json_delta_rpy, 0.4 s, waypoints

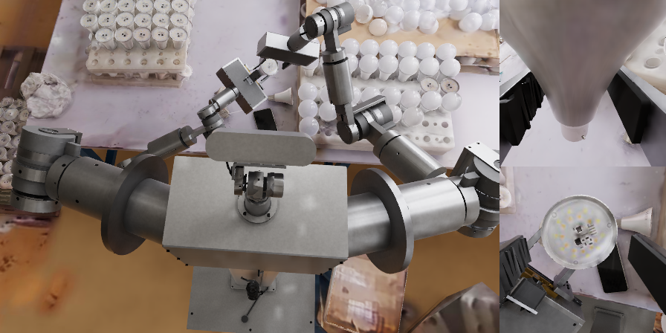R 517 -21 287, 26 31 -92, 4 -95 -31, 72. L 536 5 216, 76 -56 -34, -65 -64 -40, 42. Camera -249 4 1370, 35 2 -94, 6 -100 0

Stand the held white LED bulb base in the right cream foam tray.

{"right": {"position": {"x": 2.3, "y": 1.9, "z": -7.4}, "rotation": {"roll": 1.1, "pitch": 0.0, "yaw": 0.4}, "grip": 0.81}, "left": {"position": {"x": -0.5, "y": -3.4, "z": 0.7}, "rotation": {"roll": 0.0, "pitch": -0.1, "yaw": -0.1}, "grip": 0.00}}
